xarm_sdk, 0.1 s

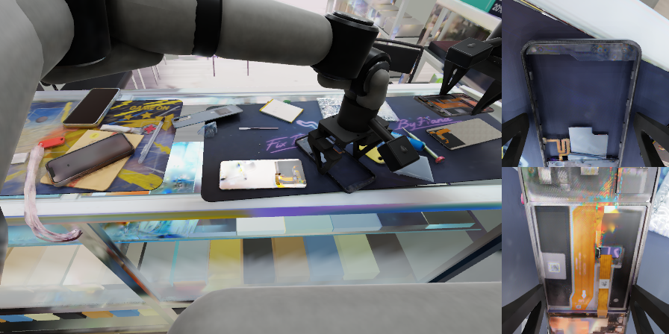R 491 -364 87, -6 16 -99, 94 34 0, 68. L 398 -118 16, -1 0 -100, -46 89 0, 88. Base. Camera 65 62 356, 68 -1 -73, -2 -100 0
right.set_servo_cartesian([491.2, -364.0, 87.2, -179.8, -9.9, 110.1])
right.set_gripper_position(643)
left.set_servo_cartesian([398.0, -118.1, 15.5, 179.7, -0.7, -152.3])
left.set_gripper_position(833)
base.move(0.0, 0.0, 0.0)

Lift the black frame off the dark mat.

right.set_servo_cartesian([491.1, -364.1, 87.2, -179.8, -9.8, 110.0])
right.set_gripper_position(585)
left.set_servo_cartesian([400.0, -117.8, 15.4, 179.9, -0.5, -151.7])
left.set_gripper_position(794)
